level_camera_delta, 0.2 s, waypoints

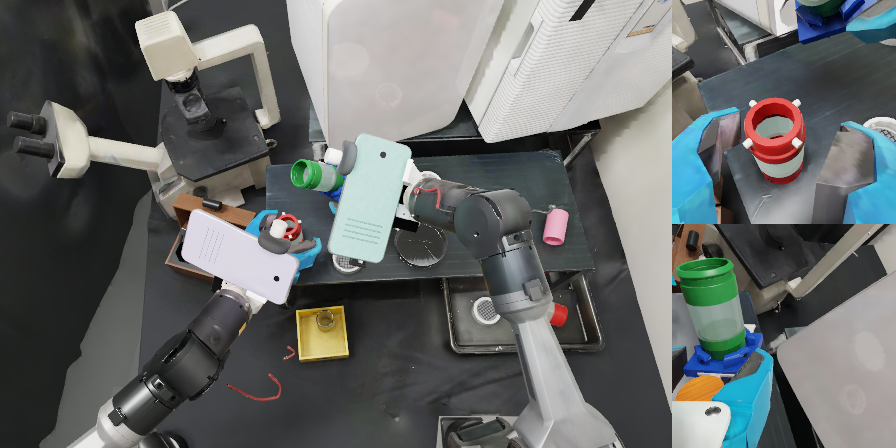R 15 628 343, -53 64 56, 26 -50 82, 63. L -79 698 291, 36 51 78, 89 5 -45, 66. Camera 910, 0 92 40, 100 0 0

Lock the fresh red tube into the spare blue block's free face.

R500500500500500500459 L498515503502502496501
